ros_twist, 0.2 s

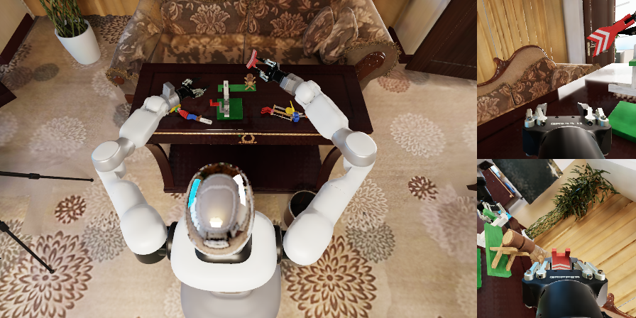R 816 -85 218, 69 72 -9, 51 -39 77, 34. L 828 162 75, 75 -63 -21, -66 -74 -11, 63. Camera -162 -37 1054, 49 1 -87, 3 -100 1

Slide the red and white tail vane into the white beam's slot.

right_twist: {linear: {x: 0.087, y: -0.005, z: -0.111}, angular: {x: -0.26, y: -0.29, z: -0.10}}
right_gripper: {position: 0.000}
left_twist: {linear: {x: 0.040, y: -0.020, z: -0.059}, angular: {x: 0.14, y: -0.01, z: 0.09}}
left_gripper: {position: 0.065}
